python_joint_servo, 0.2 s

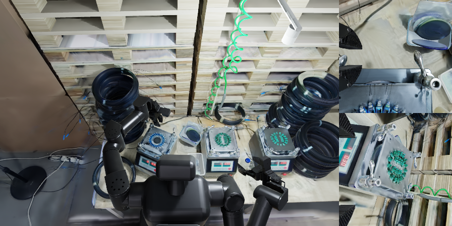R joints 37 -9 -59 -139 -8 42 70, 264 -439 331, 75 31 -58, 37 -93 -2, 105. L joints -79 22 -84 -58 0 8 -75, 580 92 268, -2 -22 -98, -91 42 -8, 27. Camera -197 29 1518, 57 -1 -82, -1 -100 0
right.servo_j([0.643, -0.158, -1.026, -2.428, -0.141, 0.740, 1.228])
right.gripper.move(0.105)
left.servo_j([-1.373, 0.389, -1.472, -1.014, 0.007, 0.145, -1.309])
left.gripper.move(0.027)

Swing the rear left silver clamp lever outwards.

left.servo_j([-1.373, 0.387, -1.468, -0.984, 0.010, 0.118, -1.302])
left.gripper.move(0.026)
